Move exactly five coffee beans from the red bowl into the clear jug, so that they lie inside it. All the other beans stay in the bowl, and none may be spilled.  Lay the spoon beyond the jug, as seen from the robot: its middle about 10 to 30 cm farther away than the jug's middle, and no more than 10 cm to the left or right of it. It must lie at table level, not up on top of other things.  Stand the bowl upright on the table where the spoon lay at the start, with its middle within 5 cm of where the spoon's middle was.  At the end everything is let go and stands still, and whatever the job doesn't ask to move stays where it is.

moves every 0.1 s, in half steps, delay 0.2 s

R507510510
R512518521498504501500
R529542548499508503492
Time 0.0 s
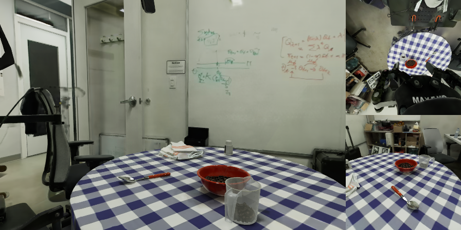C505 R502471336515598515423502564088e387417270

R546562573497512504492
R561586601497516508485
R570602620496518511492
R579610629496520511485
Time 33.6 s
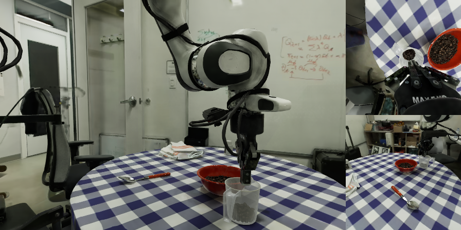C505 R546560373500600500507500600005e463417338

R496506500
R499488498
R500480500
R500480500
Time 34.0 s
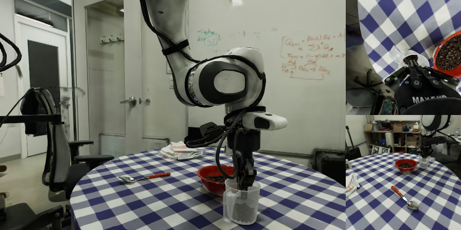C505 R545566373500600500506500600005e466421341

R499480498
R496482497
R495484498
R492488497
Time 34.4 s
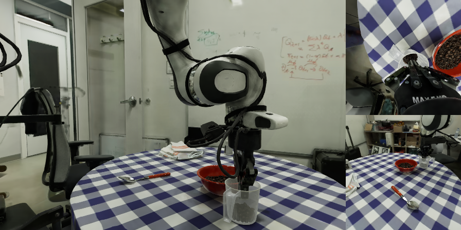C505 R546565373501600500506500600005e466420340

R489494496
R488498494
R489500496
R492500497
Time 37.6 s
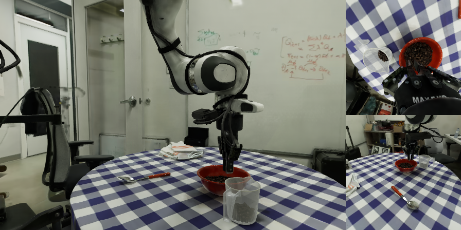C505 R543559401499600500487499599019e464424348

R506510504
R504504503
hold
R498496501
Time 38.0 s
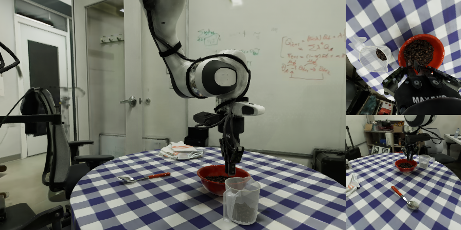C505 R545561402500600500488500599019e465426349

R497496499
R497496499
R496498497
R496498497
R496498497
R496498497
R496498497
R492512497
R488526497
R485546496
R485564496
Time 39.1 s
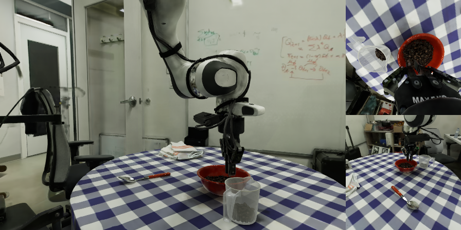C505 R544562402500600501488499599019e466426349

R490566498
R495560498
R500540500
R503524501
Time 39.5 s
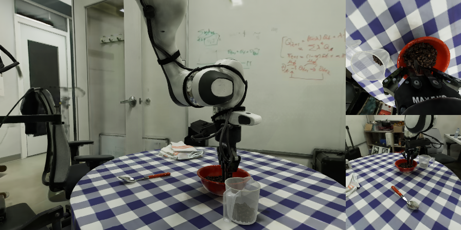C505 R542570402500600500488500599019e467428351

R504510503
R505508502
R505508502
R505508502
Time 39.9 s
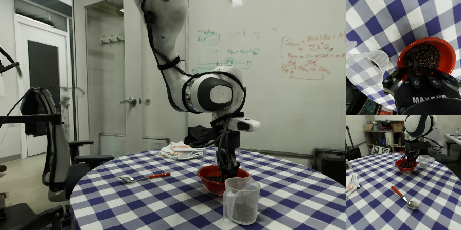C505 R542572402500600500488500599019e468430352

R505508502
R503508501
R503506501
R502506499
R502504499
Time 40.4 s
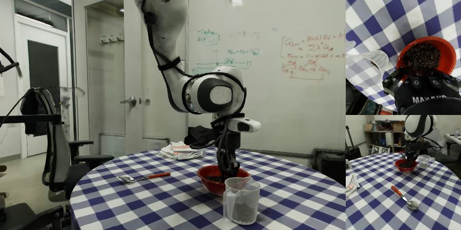C505 R542572402500600501489499599019e468430352

hold
hold
hold
hold
R502502499500500500482
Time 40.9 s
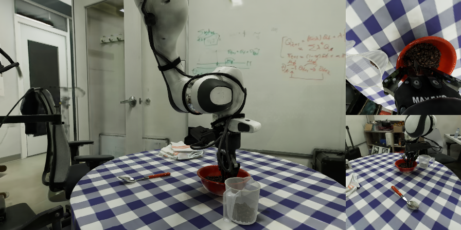C505 R542572402500600501488499599019e468430352

R502500499500500500482
R501500497500500500484
R496502497498500501495
R496490497498500501495
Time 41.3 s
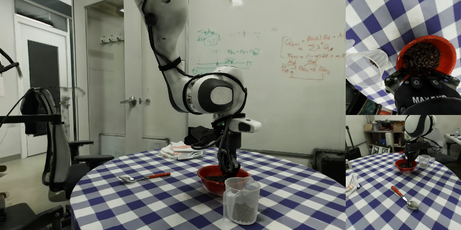C505 R543572402500600501488499599006e468431352

R496480497498500501495
R496446497
R496414497
R497366475498494501495
R493330452498486501495
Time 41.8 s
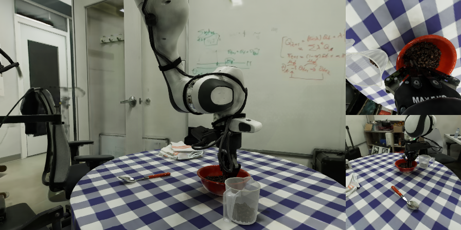C505 R544571402500600501489499599006e467429351

R490340399496472502495
R482368354496460502495
R477440334496456502495
R472500334496456502495
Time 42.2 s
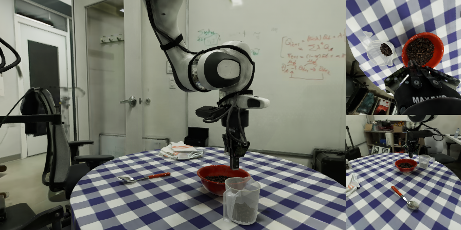C505 R548552394501600502478498597006e464421343

R471548383496468502495
R474574435497480499495
R477568480499488498495
R483556506502494499495
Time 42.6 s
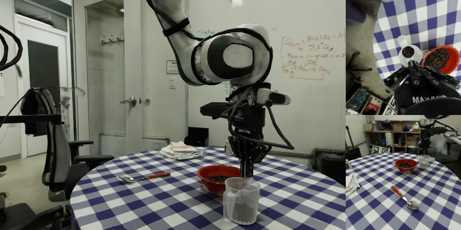C505 R547557372499600500462500592006e463417336

R490528511
R495506509
R499488507
R502480508
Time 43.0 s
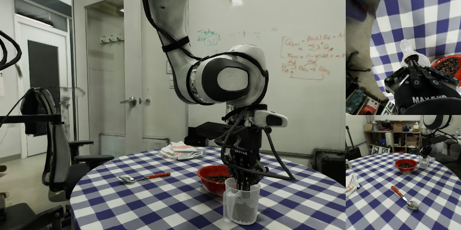C505 R544566372499600499459500591006e467420338

R502480508
R500480509
R499482507
R495484504
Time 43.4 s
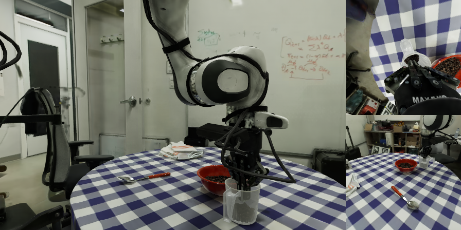C505 R545566372499600500459500591006e467420338

R496488500
R492494497
R491498495
R491502495
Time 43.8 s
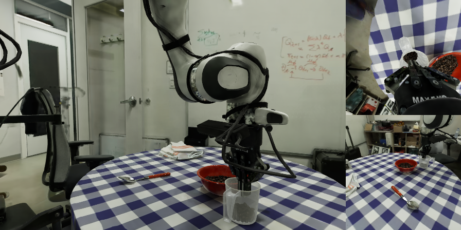C505 R546564373500600501459499591006e466419337

R494502496
R496500497
hold
hold
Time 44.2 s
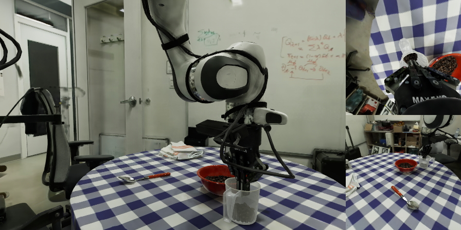C505 R544564373500600501459499591006e466419337

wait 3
R500500500498500501514
R500500500498500501513
R500500500498500501512
R500498500
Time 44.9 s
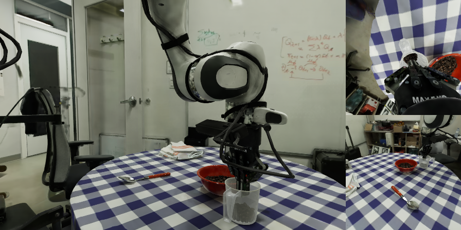C505 R544564373500600501459499591016e466419337

R500486500
R501472502
R504438503
R506408504
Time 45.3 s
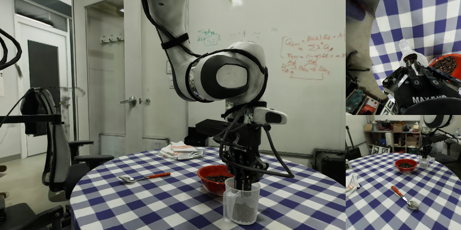C505 R544563373499600501459499591019e465418336

R497400539499486498500
R485402576498472496500
R470436618496458497500
R460470645496448497500
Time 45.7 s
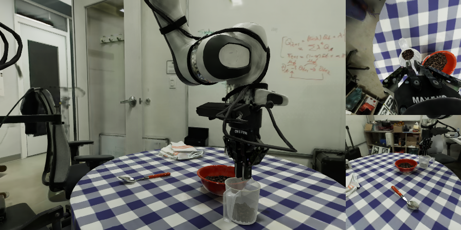C505 R544549377499600502455498589019e460414334

R463512646496446497500
R470542638495448498500
R488580601495460498500
R504606569495472498500
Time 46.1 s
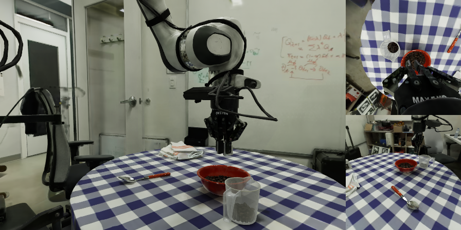C505 R535544399499600503433497574019e457414337

R518602538496484497500
R526588521497490495500
R527558516499494494500
R525534515499496494500
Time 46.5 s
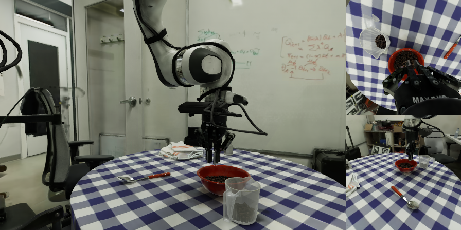C505 R532557405497600500425498567019e461419343

R523518516502498495500
R522512514502498495500
R519512513
R519514511
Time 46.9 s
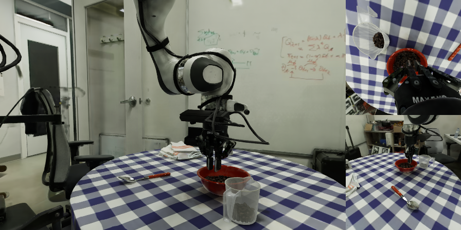C505 R533559406497600500425498566019e463422345

R515514508
R512512506
R508508503
R504502500
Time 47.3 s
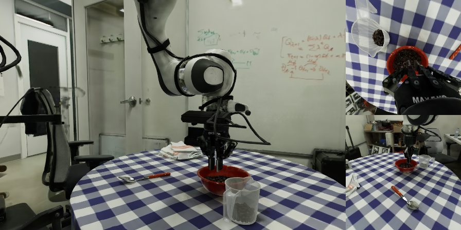C505 R535561407499600501424499565019e464422346

hold
R499496498
R499496498
R497496499
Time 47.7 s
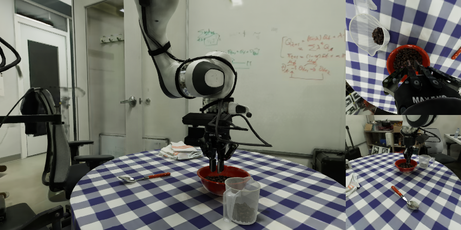C505 R536561407499600501424499565019e464424347

R497498499
R497498499
R497498499
R497498499
R497498499
R493512494
R489526492
R486548489
R486566489
R490568494
R492562497
R496542502
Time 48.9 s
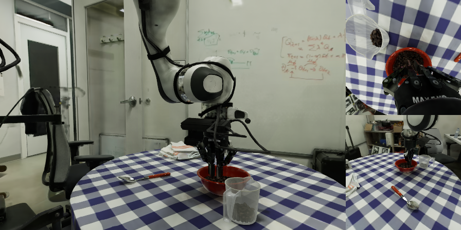C505 R534568406499600500424500565019e466425348

R499524503
R500510504
R499508503
R499508503
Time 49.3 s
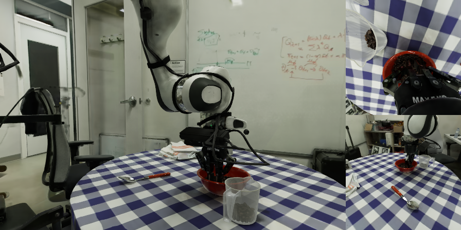C505 R534572405500600500424500565019e467428349

R499508503
R499508503
R499506503
R499506503
R498504501
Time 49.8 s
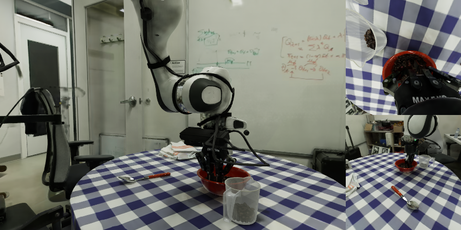C505 R534572406500600500424500565019e467428349

R498504501
R498504501
hold
hold
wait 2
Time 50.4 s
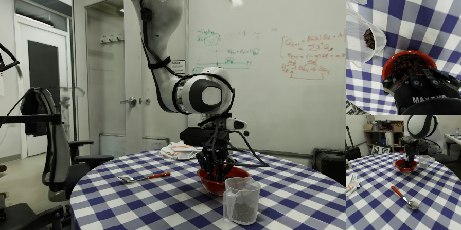C505 R534572406500600501425499566019e468428350

R498502501500500500482
R498500501500500500482
R498500501500500500485
R496500497498500501494
R496492497498500501494
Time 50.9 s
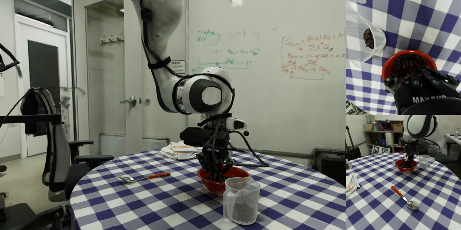C505 R534572406500600501425499566007e467428349

R496482497498500501494
R496454497
R496428497
R501382484
R506342471498504501494
R518338425497512499494
R526350382497520499494
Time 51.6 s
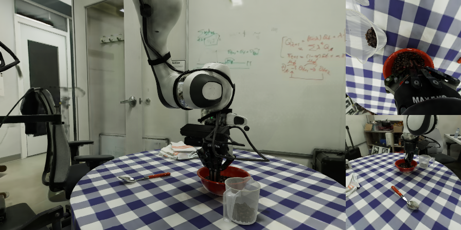C505 R535565407499600501425498566007e465424346

R531398341497526499494
R530438322498530501494
R521494339498526501494
R513534365498522501494
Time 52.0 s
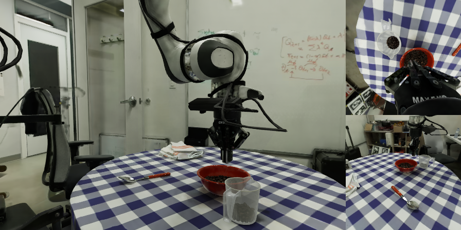C505 R542549390500600501433500574007e461416338

R503558419500514500494
R498570459501508497494
R500562487
R501548497
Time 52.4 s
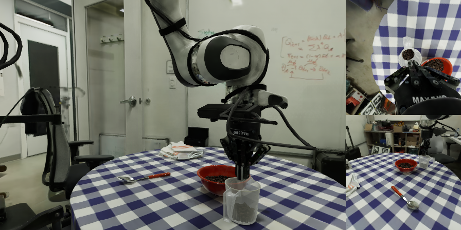C505 R544558373498600500440499580007e464416334

R504522500
R507500501
R509484500
R512478501
